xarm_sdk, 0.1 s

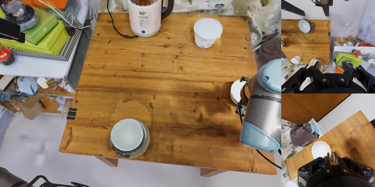R 410 -295 105, 27 -16 -95, -82 47 -31, 20. L 370 363 428, 47 -1 -88, -1 100 -1, 87. Camera 83 -6 758, 45 10 -89, 11 -99 -6
right.set_servo_cartesian([410.4, -295.5, 104.8, -162.0, -0.2, -120.0])
right.set_gripper_position(193)
left.set_servo_cartesian([370.4, 362.8, 427.8, -179.1, 28.0, -178.8])
left.set_gripper_position(844)

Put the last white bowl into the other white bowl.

right.set_servo_cartesian([411.1, -295.5, 103.0, -162.0, -0.2, -119.9])
right.set_gripper_position(206)
